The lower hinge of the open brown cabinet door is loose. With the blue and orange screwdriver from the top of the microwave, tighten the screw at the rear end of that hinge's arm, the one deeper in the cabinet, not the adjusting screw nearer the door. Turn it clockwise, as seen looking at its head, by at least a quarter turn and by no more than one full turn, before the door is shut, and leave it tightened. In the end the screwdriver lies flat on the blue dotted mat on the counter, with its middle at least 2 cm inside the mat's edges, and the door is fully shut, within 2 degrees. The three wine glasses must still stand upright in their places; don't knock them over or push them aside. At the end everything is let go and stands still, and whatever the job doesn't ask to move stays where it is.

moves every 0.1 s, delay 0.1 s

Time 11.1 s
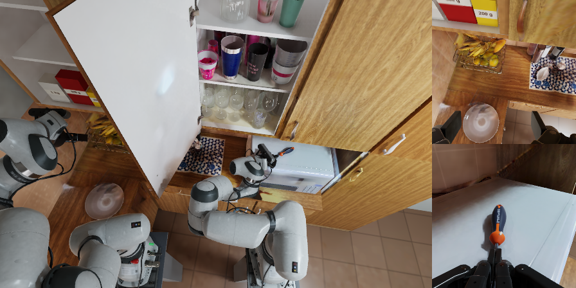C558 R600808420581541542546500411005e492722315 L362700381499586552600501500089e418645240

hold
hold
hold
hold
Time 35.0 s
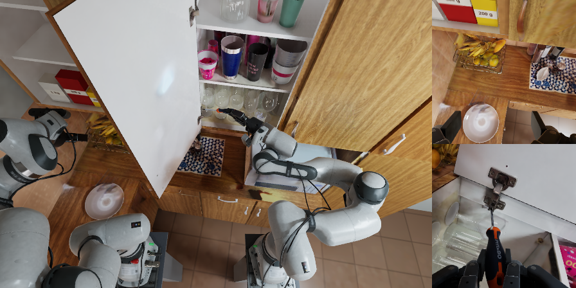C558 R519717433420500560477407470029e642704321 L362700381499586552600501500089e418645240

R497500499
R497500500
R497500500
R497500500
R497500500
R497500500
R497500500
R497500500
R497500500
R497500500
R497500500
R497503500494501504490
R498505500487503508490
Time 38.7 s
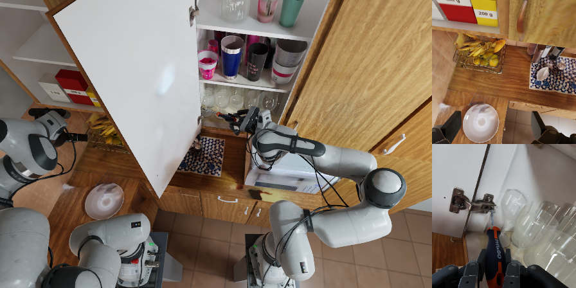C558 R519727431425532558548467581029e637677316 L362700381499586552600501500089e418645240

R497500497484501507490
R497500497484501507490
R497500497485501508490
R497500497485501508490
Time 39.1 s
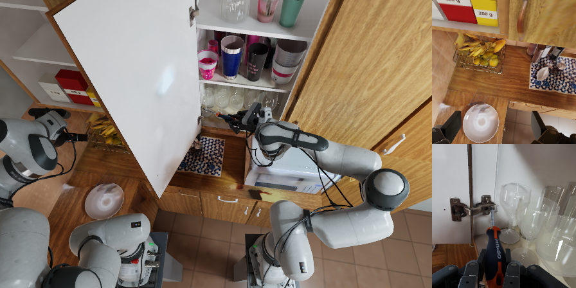C558 R519727430422536551553493585029e635673315 L362700381499586552600501500089e418645240

R498500498491500504490
hold
hold
hold
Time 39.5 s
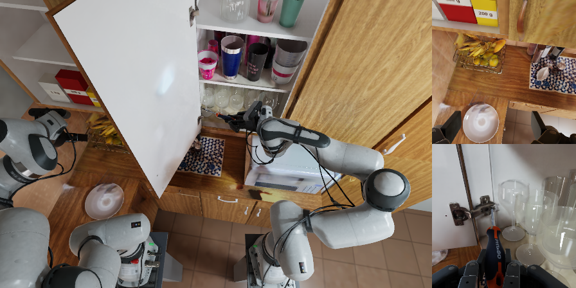C558 R518727429421538548553504584029e634670313 L362700381499586552600501500089e418645240

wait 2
R505499496
R512499493
R514498495507499496490
R514496501515499492490
R506495503516499491490
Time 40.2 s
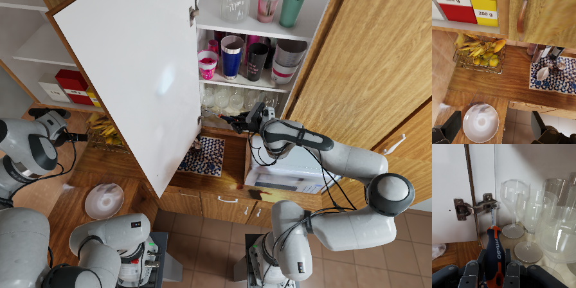C558 R521727427421538549551496586029e635670310 L362700381499586552600501500089e418645240

R506496504516499490490
R509497505516499490490
R510498504516499490490
R508497504516498491490
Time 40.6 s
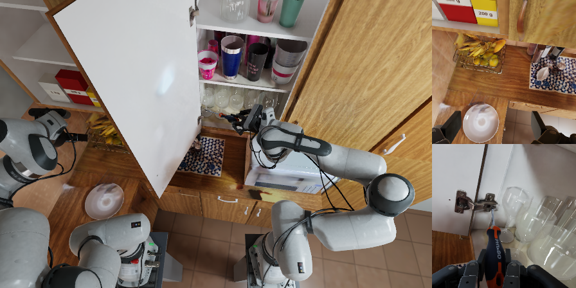C558 R523725428425536555546468583029e636672310 L362700381499586552600501500089e418645240

R506496504516497492490
R506496505517497492490
R505496505517498491490
R504496505517498491490
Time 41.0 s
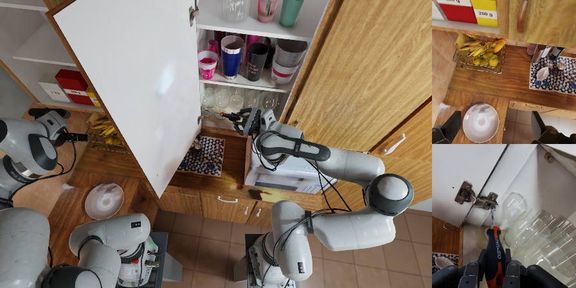C558 R524723430426532560535442574029e638675311 L362700381499586552600501500089e418645240

R504496505516498491490
R505497505516497492490
R505497504517497492490
R505496503517498493490
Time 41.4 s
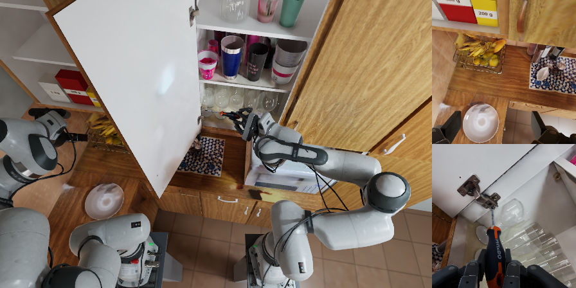C558 R524721431427526563522422558029e639678313 L362700381499586552600501500089e418645240

R504496503517498493490
R503496503517498492490
R504497503517498492490
R504497503517497493490
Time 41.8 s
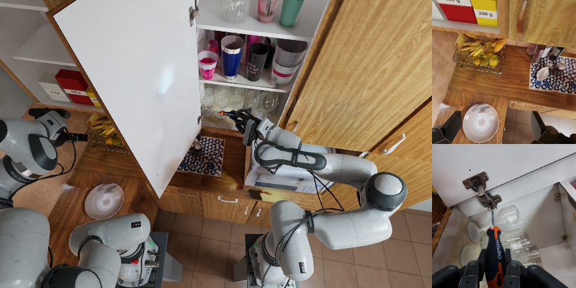C558 R524720431426519565509408537029e641685314 L362700381499586552600501500089e418645240

R504497503517497493490
R505497504517497493490
R503497503517497492490
R503496503517496492490
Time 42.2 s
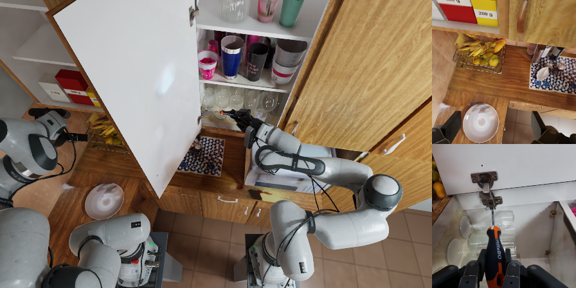C558 R523718431424511565497401512029e643694315 L362700381499586552600501500089e418645240

R504498504517496493490
R505497503517496493490
R505498502517497493490e503535496
R504498502509499496490e501517498
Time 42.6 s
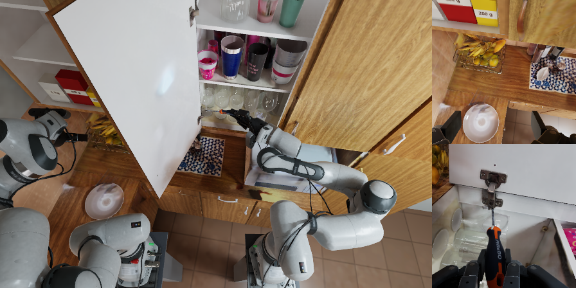C558 R523717431421503561485402486029e645706314 L362700381499586552600501500089e418645240

R504501503
R503499502
R504499502
R505500502
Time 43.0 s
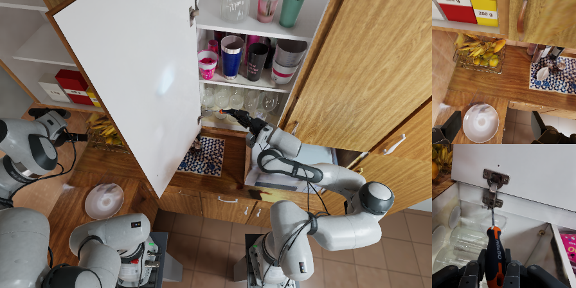C558 R523717432420502560484403481029e645710314 L362700381499586552600501500089e418645240

R505500502
R503500501
hold
hold
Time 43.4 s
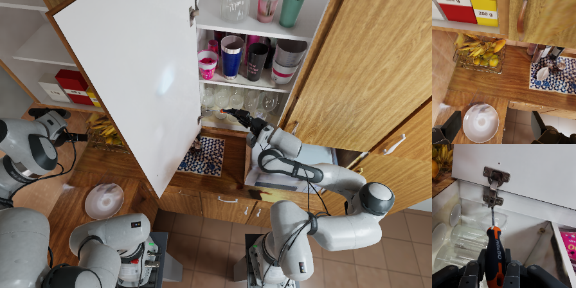C558 R524717432421502561484403481029e645709314 L362700381499586552600501500089e418645240

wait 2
R496502502500501499490
R493503504500503499490
R490503505
R490502504
R495502503e494487511
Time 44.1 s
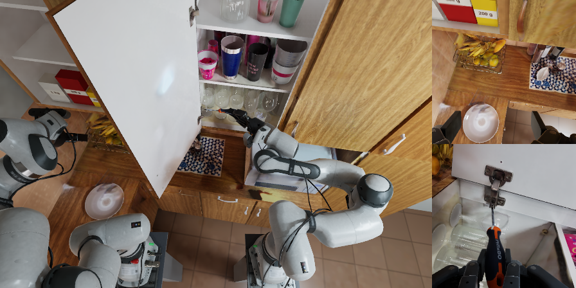C558 R521717433422503563482403481029e642702319 L362700381499586552600501500089e418645240

R497501501e494486509
R493499500
R492499502
R496501501
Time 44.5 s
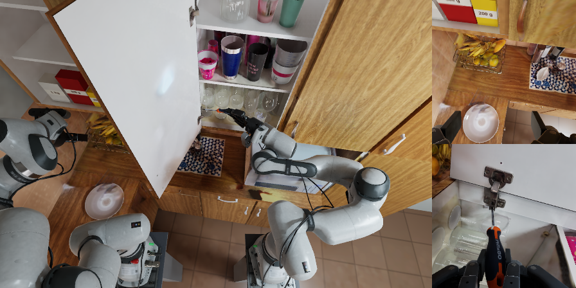C558 R519718434422502563482403482029e640698323 L362700381499586552600501500089e418645240

R496501500
R497502500493502503490
R497504500486504506490
R496502499485504506490e493474502
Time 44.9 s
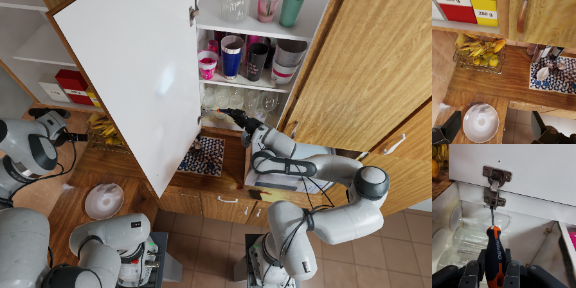C558 R519719434424504565485402489029e640695323 L362700381499586552600501500089e418645240

R497501499485503507490e496484498
R497502499484503508490
R497502498484503508490
R496501498484503507490
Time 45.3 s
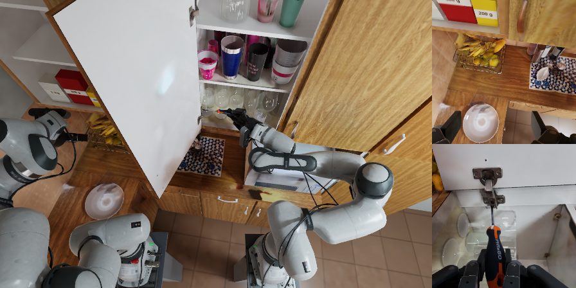C558 R520720434427512567496401514029e637686323 L362700381499586552600501500089e418645240

R497501498485503508490
R497502498485503508490e497490497
R497501499484503508490
R496501499484502507490
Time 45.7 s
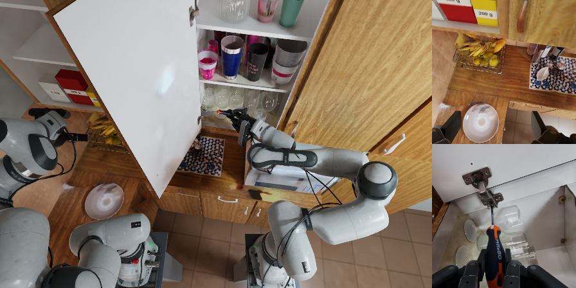C558 R520721433429520568509407536029e635679321 L362700381499586552600501500089e418645240

R496501499485502507490
R496502499484502508490
R496502499484502508490
R496501498484502508490
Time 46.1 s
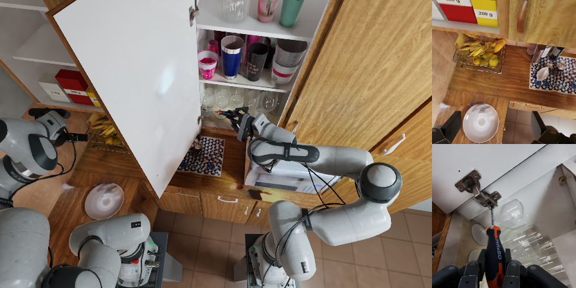C558 R520723433430528566521420556029e634674319 L362700381499586552600501500089e418645240

R496502498484502508490
R496502497485502509490
R496502497485502509490
R495502497485503509490
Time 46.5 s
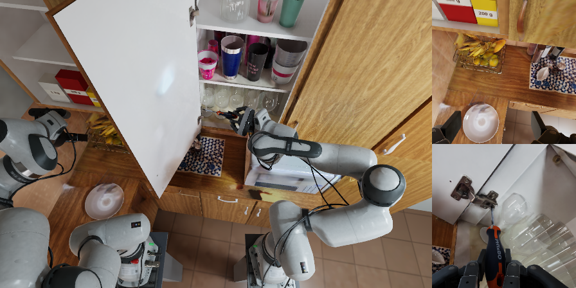C558 R520724432429534562533439572029e633670317 L362700381499586552600501500089e418645240

R495501497484502508490
R495501497485502508490
R495501497485502509490
R495502497485502510490
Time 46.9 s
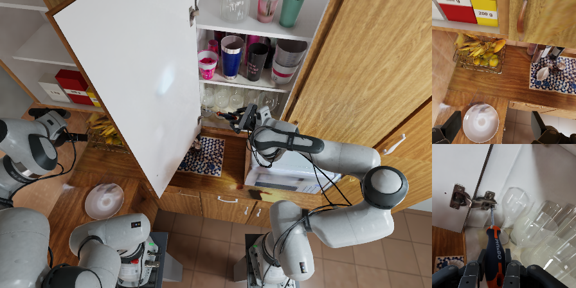C558 R520725431428539557544462581029e632668315 L362700381499586552600501500089e418645240

R496501497485501510490
R496501498485501510490
R495501497485501510490
R495501497485501510490
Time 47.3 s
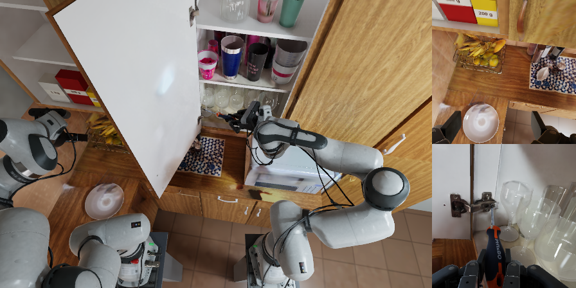C558 R519727430424541551551489585029e632667314 L362700381499586552600501500089e418645240

R496500497485500510490
R496499498492500506490
R497497500
R497498500
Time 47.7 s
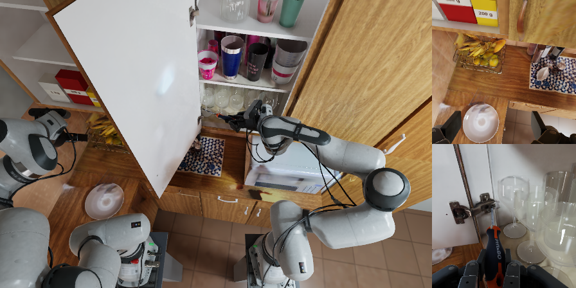C558 R519728429421540546552507585029e632667313 L362700381499586552600501500089e418645240

R497498500
R497498500
R497498500
R497498500
R497498500
R497498500
R497498500
R497498500
R497498500
R497498500
R505499492500500499490 L515501501498501495490
R512501483499501498490 L531503501496502490490
R517503479499501497490 L533501502495502489492
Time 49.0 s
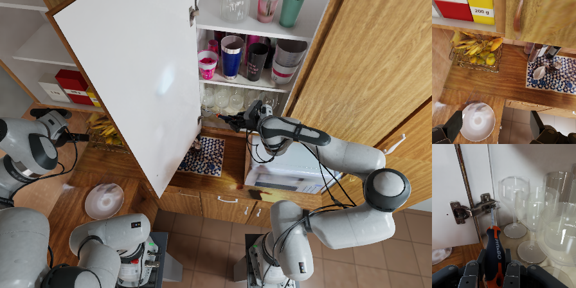C558 R519728428421541546553507585029e632667312 L367701381504587550600496499083e417645240

R511509475498504494490 L527500502496501490490
R498511471497506493490 L527502501496502490490
R491514466496507490490 L531502502496502490493
R497509478498505493490 L519501502497501494500
